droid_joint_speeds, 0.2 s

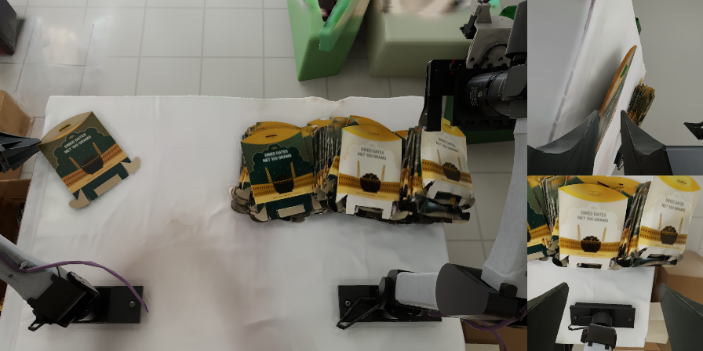R joints -10 84 110 -87 -6 -10, 274 -346 325, 49 2 -87, 3 -100 -1, 87. L joints 50 137 88 -49 69 6, 357 486 38, 68 -64 -36, 29 -21 93, 20. Camera -32 -33 898, 34 -2 -94, 0 -100 2

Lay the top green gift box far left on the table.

[0.00, 0.00, 0.00, 0.00, 0.00, 0.00, 0.00, 0.23, 0.05, 0.29, -0.79, -0.04, 0.57, 0.77]
